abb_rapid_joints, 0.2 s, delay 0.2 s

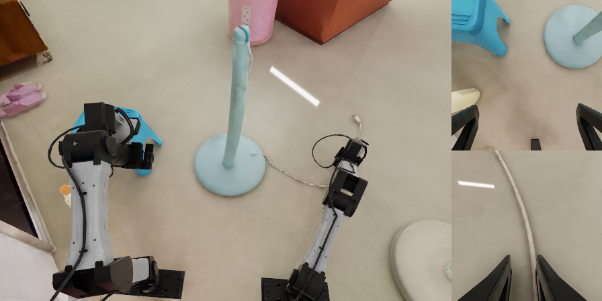R joints -26 171 131 2 10 8, 610 -564 26, 61 -50 -61, -64 -77 0, 25. L joints 12 77 99 -84 6 10, 277 272 434, 47 -1 -88, 0 -100 1, 98. Camera -101 -10 1056, 56 3 -83, 7 -100 1
T_ROB_R: MoveAbsJ [-26.4,170.7,130.5,2.0,10.4,8.3], vmax, fine, tool0;
T_ROB_R: g_MoveTo 24.8;
T_ROB_L: MoveAbsJ [12.0,77.5,98.8,-83.9,6.2,10.3], vmax, fine, tool0;
T_ROB_L: g_MoveTo 98.2;

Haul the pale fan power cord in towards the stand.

T_ROB_R: MoveAbsJ [-26.9,173.0,131.2,1.7,9.7,8.4], vmax, fine, tool0;
T_ROB_R: g_MoveTo 24.7;
